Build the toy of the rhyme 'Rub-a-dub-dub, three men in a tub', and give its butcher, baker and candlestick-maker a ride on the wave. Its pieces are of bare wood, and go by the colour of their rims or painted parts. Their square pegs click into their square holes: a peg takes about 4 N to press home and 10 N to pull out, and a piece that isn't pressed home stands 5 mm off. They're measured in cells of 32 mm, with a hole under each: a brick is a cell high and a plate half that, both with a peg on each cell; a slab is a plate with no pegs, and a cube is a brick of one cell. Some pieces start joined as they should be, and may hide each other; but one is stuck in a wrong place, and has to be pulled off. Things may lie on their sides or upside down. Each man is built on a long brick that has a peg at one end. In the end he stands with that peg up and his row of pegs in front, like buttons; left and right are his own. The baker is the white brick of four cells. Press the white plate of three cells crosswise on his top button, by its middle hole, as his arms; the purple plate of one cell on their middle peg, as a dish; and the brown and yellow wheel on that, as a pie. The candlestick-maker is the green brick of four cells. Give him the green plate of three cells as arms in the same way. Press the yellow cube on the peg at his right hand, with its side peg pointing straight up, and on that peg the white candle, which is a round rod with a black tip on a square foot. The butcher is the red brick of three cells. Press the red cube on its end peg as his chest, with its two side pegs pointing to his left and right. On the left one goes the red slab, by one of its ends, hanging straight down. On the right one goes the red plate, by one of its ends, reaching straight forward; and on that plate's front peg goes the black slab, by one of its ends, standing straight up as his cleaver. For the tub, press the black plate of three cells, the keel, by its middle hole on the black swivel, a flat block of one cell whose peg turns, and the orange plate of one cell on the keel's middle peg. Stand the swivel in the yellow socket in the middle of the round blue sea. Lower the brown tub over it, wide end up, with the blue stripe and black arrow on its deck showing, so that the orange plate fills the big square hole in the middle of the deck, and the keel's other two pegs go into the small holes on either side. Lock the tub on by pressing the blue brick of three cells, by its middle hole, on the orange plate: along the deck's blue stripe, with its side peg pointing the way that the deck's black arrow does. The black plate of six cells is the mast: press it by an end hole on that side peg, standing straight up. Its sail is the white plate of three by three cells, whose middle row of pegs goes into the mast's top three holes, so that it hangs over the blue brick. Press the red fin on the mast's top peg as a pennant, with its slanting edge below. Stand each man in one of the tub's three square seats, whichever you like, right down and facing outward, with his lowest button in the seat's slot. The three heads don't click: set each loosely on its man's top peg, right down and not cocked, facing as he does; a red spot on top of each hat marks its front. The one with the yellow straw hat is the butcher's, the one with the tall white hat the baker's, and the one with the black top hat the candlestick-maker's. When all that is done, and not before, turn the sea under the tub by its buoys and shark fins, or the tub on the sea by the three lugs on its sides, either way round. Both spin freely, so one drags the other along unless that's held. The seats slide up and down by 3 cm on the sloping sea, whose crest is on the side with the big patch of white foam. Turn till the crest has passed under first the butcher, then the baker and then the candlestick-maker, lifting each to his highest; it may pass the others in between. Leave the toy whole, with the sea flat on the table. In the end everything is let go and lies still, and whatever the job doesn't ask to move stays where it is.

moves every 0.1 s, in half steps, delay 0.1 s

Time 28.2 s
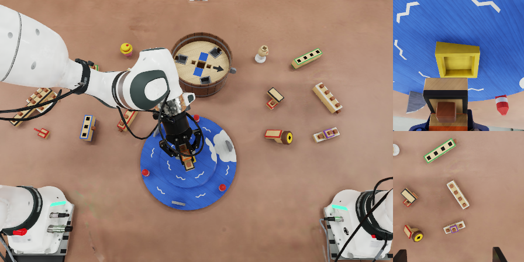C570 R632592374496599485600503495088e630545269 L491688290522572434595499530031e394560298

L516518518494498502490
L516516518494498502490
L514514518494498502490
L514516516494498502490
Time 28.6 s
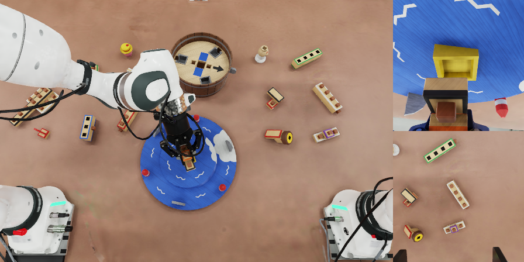C570 R632592374496599485600503495088e630545269 L491688290522572434595498531031e395561299

L510516514494498502490
L506514508494498502490
L502508502
hold
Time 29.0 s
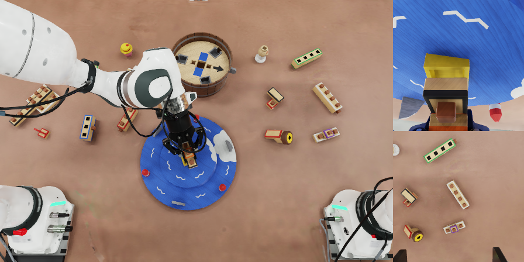C570 R632592374496599485600503495088e630545269 L493691293523570433595499532031e396563301

L496494496
L496490496
L494490498
L494492498
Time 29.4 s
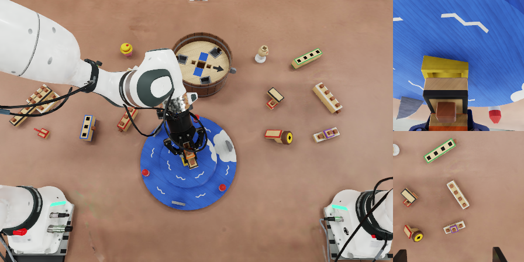C570 R632592374496599485600503495088e630545269 L493691292523569432595500532031e396565303

L494494498
L494494498
L494494498
L494494500
L492496500
L492500498
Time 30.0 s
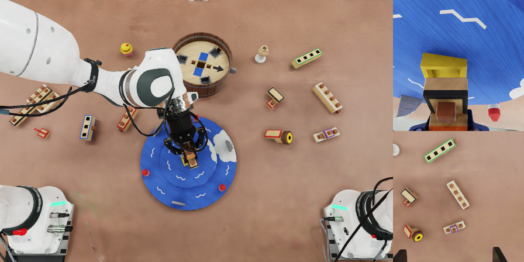C570 R632592374496599485600503495088e630545269 L494690292523570432595500532031e396564302

L492502498
L494502498
hold
hold
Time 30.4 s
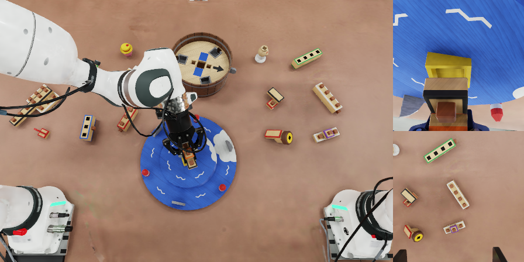C570 R632592374496599485600503495088e630545269 L493690292522570432595500532031e396564302

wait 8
L500506500
L498510500
L498512500
L500514500
L500514500
L502512500
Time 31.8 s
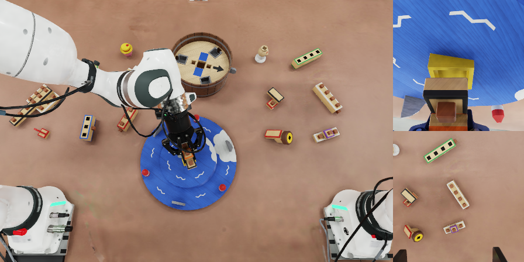C570 R632592374496599485600503495088e630545269 L492691292523570432595500532031e396564302

L502512500
L502512500
L502512500
L502512500
L504510500
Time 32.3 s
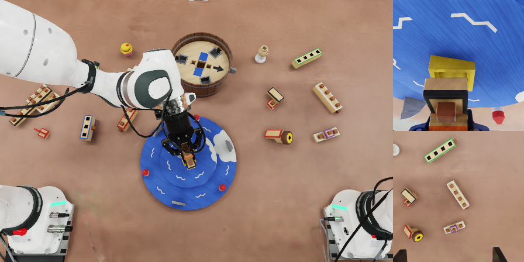C570 R632592374496599485600503495088e630545269 L492691292523570433595501532031e396564302

L504510500
L504510500
L504508500
L504506502
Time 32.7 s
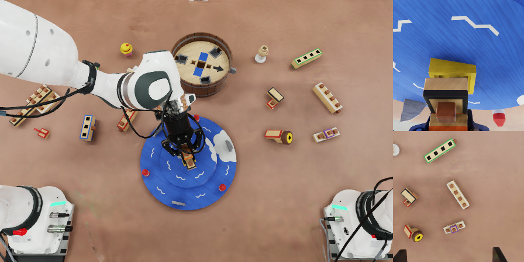C570 R632592374496599485600503495088e630545269 L492692292523570433595500532031e396564302

L504502502
L506500504
L506500504
L506500502
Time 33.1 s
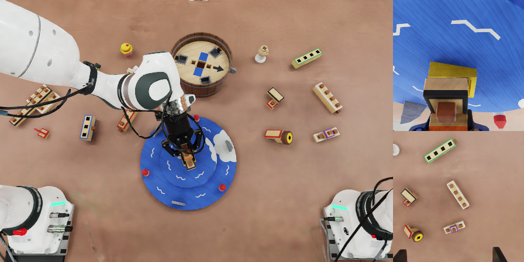C570 R632592374496599485600503495088e630545269 L492693292523570432595500532031e396565303

L504504500
L502506498
L502508500
L502510500
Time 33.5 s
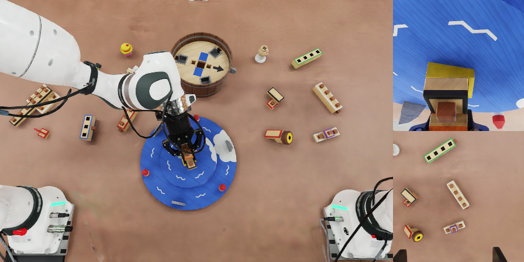C570 R632592374496599485600503495088e630545269 L492694292523570432595500532031e396565303

L500512500
L500510500
L502506500
L502504500
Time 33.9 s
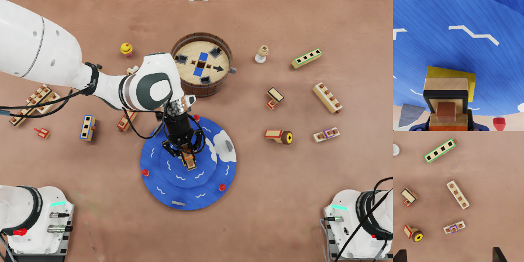C570 R632592374496599485600503495088e630545269 L492695292523570432595500532031e397566304

hold
hold
hold
hold
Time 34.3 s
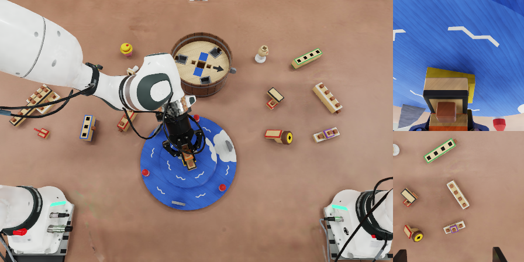C570 R632592374496599485600503495088e630545269 L492695292523570432595500532031e397566304

hold
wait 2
L500500500500500500524
L500500500500500500524
L500500500500500500524
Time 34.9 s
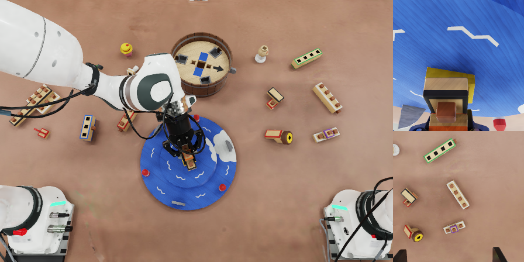C570 R632592374496599485600503495088e630545269 L492695292523570432595500532035e397566304

L500500500500500500517
hold
L496502498
L496502498
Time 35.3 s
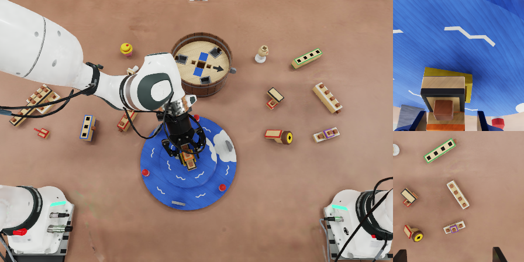C570 R632592374496599485600503495088e630545269 L492695292523570432595500532055e397566304

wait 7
L496494504
L494490508
L492482516
L490476522
L487462530
L483450536
L483448534
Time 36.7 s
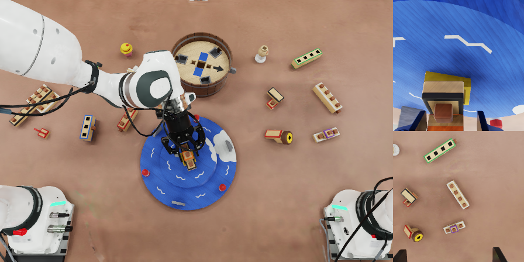C570 R632592374496599485600503495088e630545269 L492694295524570433595499532055e396566304

L483452528
L484462516
L486472506
L488478500
